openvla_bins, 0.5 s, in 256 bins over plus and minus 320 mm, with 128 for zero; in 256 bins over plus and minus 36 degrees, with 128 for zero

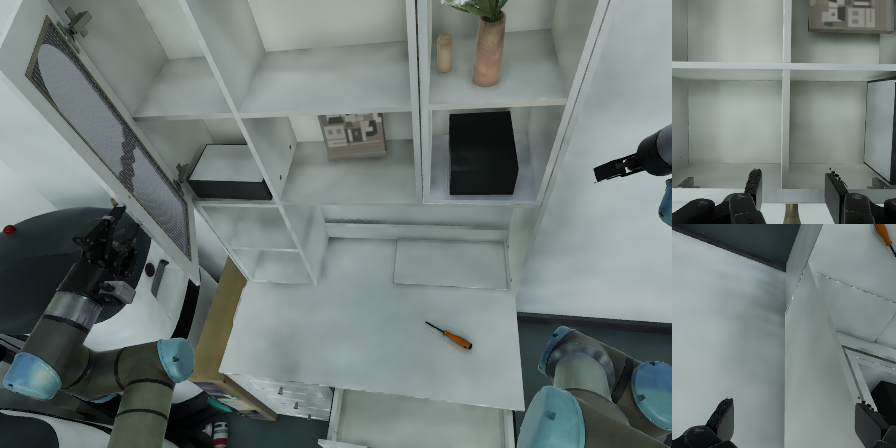R 575 -107 843, 8 12 99, -97 25 5, 87. L -408 -7 806, 18 -81 56, 19 59 79, 48. Camera 1388, -18 -58 -79

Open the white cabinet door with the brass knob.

128 128 128 128 128 128 254 134 120 133 128 126 127 141
